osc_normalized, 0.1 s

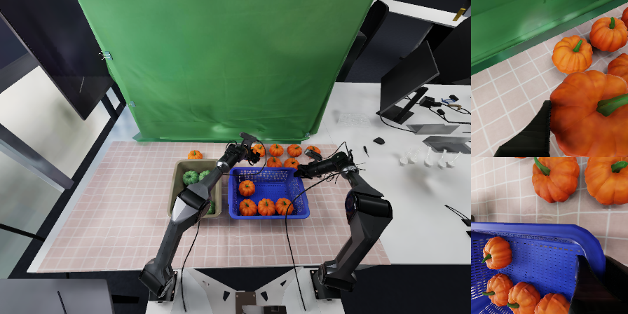R 427 -272 92, 25 51 -82, 1 -85 -53, 18. L 533 -38 125, 59 -34 -73, -51 -86 -1, 77. Camera -68 57 852, 62 -3 -78, -1 -100 3

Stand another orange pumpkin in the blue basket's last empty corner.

[0.000, 0.000, 0.000, 0.000, 0.000, 0.000, 0.74, -0.031, -0.037, 0.012, -0.002, -0.001, -0.010, -0.43]
